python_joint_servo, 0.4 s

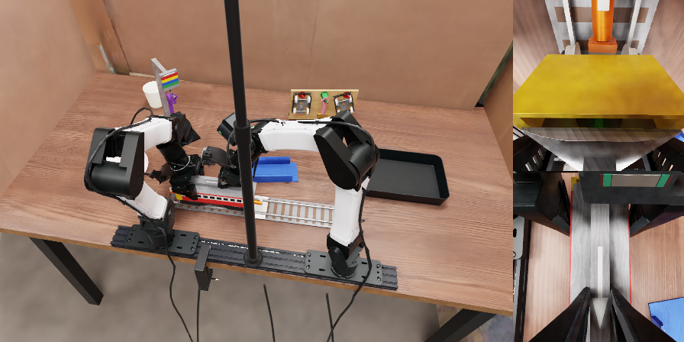R joints 59 98 66 -36 -15 -29, 168 113 104, -1 49 -87, 100 2 0, 18. L joints -1 69 37 -57 19 -92, 166 193 67, 1 -33 -94, 100 2 0, 69. Camera -472 -96 919, 65 11 -75, 17 -99 0
right.servo_j([1.032, 1.706, 1.157, -0.622, -0.268, -0.505])
right.gripper.move(0.018)
left.servo_j([-0.025, 1.203, 0.641, -0.998, 0.332, -1.599])
left.gripper.move(0.069)

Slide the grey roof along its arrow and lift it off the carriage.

right.servo_j([1.014, 1.695, 1.118, -0.651, -0.264, -0.520])
right.gripper.move(0.014)
left.servo_j([-0.022, 1.201, 0.641, -0.998, 0.298, -1.603])
left.gripper.move(0.065)
